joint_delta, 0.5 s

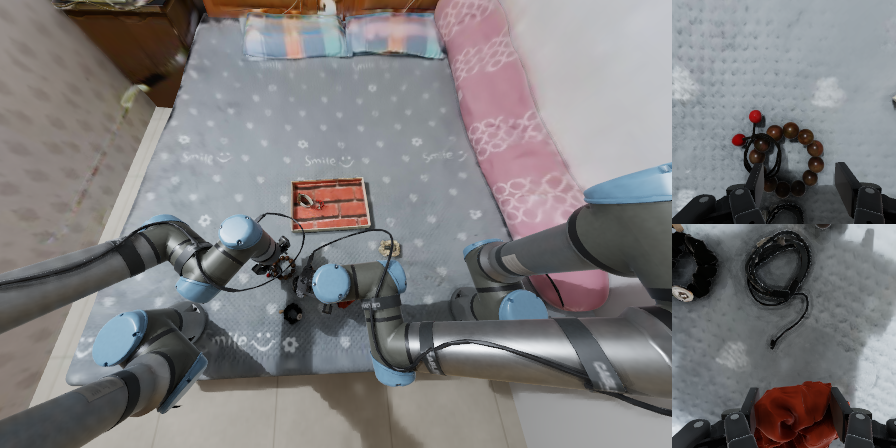R joints 5 -104 -115 -52 91 21, 88 -6 72, 0 0 -100, 96 -29 0, 61. L joints -129 -86 -134 -52 89 -88, 200 184 79, 0 0 -100, 76 -65 0, 63. Camera 72 -3 766, 35 -4 -94, -5 -100 2

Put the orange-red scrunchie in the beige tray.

R500500500500500500460 L483548443513502496501
